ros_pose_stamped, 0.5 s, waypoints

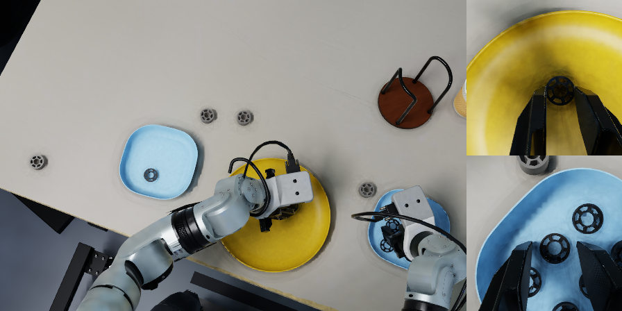R 365 -192 17, 35 35 -87, 70 -72 -1, 36. L 324 -9 19, 29 -48 -82, -84 -54 1, 23. Camera 89 -7 1017, 27 12 -96, 41 -91 0
right_pose: {position: {x: 0.3648, y: -0.1920, z: 0.0169}, orientation: {x: -0.896, y: -0.364, z: -0.236, w: 0.099}}
right_gripper: {position: 0.0357}
left_pose: {position: {x: 0.3236, y: -0.0091, z: 0.0194}, orientation: {x: 0.838, y: -0.458, z: 0.257, w: 0.148}}
left_gripper: {position: 0.0227}

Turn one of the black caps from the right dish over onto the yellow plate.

right_pose: {position: {x: 0.3643, y: -0.1926, z: 0.0160}, orientation: {x: -0.897, y: -0.362, z: -0.235, w: 0.098}}
right_gripper: {position: 0.0162}
left_pose: {position: {x: 0.3233, y: -0.0095, z: 0.0200}, orientation: {x: 0.836, y: -0.462, z: 0.256, w: 0.150}}
left_gripper: {position: 0.0356}
